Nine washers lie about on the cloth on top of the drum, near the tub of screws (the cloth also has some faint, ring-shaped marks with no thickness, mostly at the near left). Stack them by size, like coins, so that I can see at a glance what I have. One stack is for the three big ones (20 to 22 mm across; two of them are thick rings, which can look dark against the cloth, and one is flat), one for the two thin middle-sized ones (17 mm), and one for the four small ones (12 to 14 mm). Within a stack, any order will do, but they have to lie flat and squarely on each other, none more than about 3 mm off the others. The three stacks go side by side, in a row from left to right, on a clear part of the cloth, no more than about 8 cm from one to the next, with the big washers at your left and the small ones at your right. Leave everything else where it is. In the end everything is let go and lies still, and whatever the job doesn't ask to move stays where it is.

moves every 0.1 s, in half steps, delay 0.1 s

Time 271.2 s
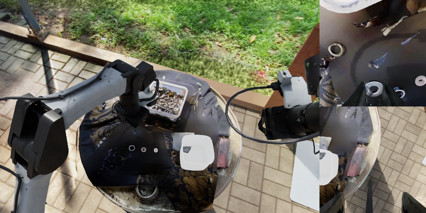C556 R568613310499592540600498508059 L474661335498600498577501437019

L454476413
L454474415
L454474415
L454474415
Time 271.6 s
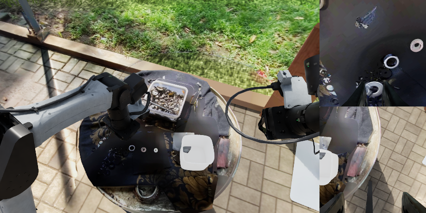C556 R568613310499592540600498508059 L467659322497600498577501436019

L457478420
L484500456
L508518488
L514526500500500500500
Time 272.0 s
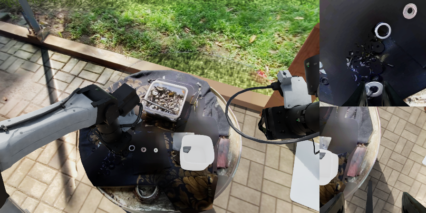C556 R568613310499592540600498508059 L465658315500600501577501436019

L508532499495502505500
L508530501495502505500
L507520505
L510510508
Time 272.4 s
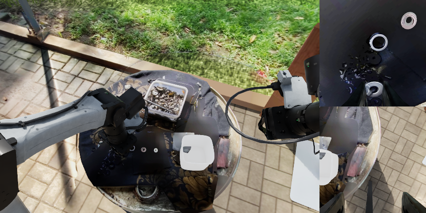C556 R568613310499592540600498508059 L467664315497600498576501436019

L510506508
L510506508
L509508506
L507508507502502498500
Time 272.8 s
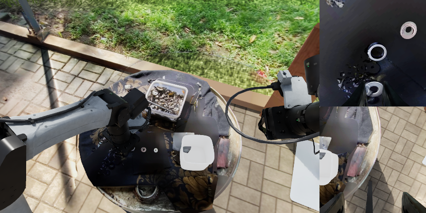C556 R568613310499592540600498508059 L469665317497600498576501435019

L509508506
L505506503
hold
hold
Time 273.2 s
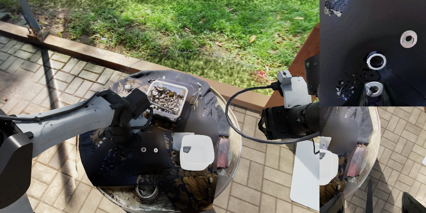C556 R568613310499592540600498508059 L470667318498600499576501435019

hold
hold
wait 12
L505504503
L509510506
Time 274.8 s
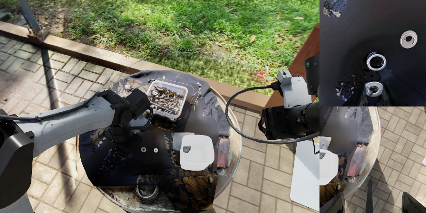C556 R568613310499592540600498508059 L470667318498600499576501435019

L512514508
L511518506
L511522506
L511526504
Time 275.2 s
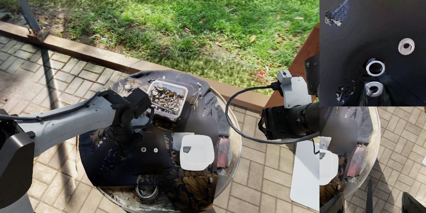C556 R568613310499592540600498508059 L472668319499600500576501435019

L511526506
L511526506
L507520505
L504516501
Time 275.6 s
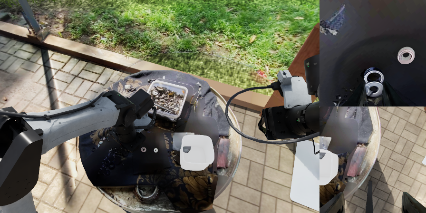C556 R568613310499592540600498508059 L473670320499600500575501434019

L502514502
L502514502
L502514500
L502514500
L502514500
L502514500
L502514500
L500512500
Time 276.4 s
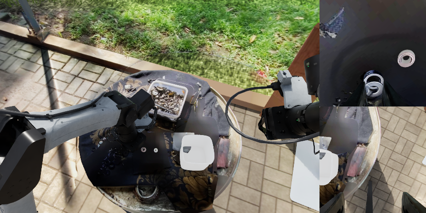C556 R568613310499592540600498508059 L473671320499600499575501434019

L500506500
hold
hold
hold
L500500500500498500517
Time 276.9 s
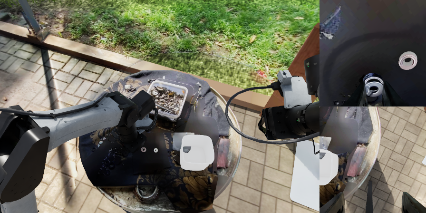C556 R568613310499592540600498508059 L473671320498600499575501434019

L500500500500498500517
L500502500500498502510
hold
hold
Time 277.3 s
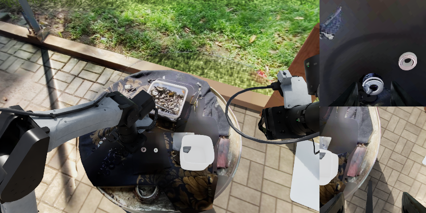C556 R568613310499592540600498508059 L474671320498600499576501435035

hold
L496472499
L493444497
L491426508502496500505
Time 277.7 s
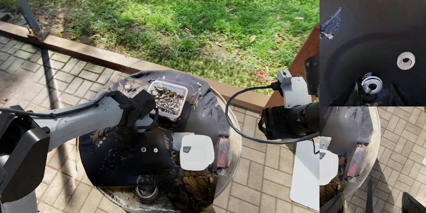C556 R568613310499592540600498508059 L473669320497600497576501435035

L488418523506492497505
L484436546507478495500
L476458561507464495500
L464486573506454497500
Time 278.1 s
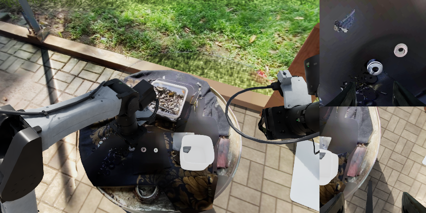C556 R568613310499592540600498508059 L473660325498600499580501441039

L460512574500450500500
L460530572496448503500
L460530572496448503500
L462524574498448500500
